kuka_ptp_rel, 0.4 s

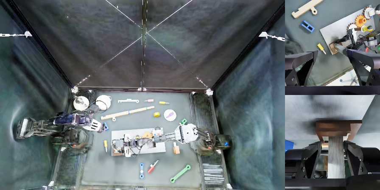R joints 5 34 -5 -5 14 7, -56 162 49, -4 71 -70, -100 -6 0, 41. L joints 6 -42 28 1 82 -66, 21 262 271, 6 -36 -93, -33 -89 33, 60. Camera -232 12 1256, 45 -1 -90, 1 -100 2

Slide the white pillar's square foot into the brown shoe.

R: PTP_REL {A1 0.67, A2 -6.07, A3 5.64, A4 -1.34, A5 0.47, A6 1.77}
R: GRIP(41.6)
L: GRIP(60.8)
